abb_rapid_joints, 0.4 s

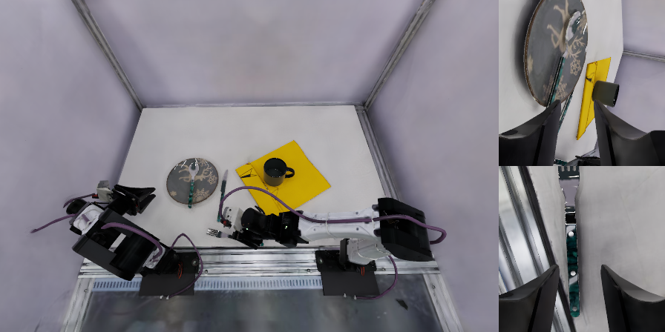R joints 77 85 45 -9 2 2, 83 42 58, 18 64 -75, 96 -28 0, 41. L joints 61 74 36 -40 66 -5, 221 380 117, 84 -37 -40, 31 -27 91, 33. Camera -110 14 855, 51 1 -86, -1 -100 -2
T_ROB_R: MoveAbsJ [77.1,84.9,44.7,-8.6,2.5,2.5], vmax, fine, tool0;
T_ROB_R: g_MoveTo 41.1;
T_ROB_L: MoveAbsJ [61.0,74.3,36.1,-40.3,66.0,-5.4], vmax, fine, tool0;
T_ROB_L: g_MoveTo 32.8;

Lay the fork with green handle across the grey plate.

T_ROB_R: MoveAbsJ [78.4,87.9,40.3,1.4,2.1,1.6], vmax, fine, tool0;
T_ROB_R: g_MoveTo 41.4;
T_ROB_L: g_MoveTo 32.0;
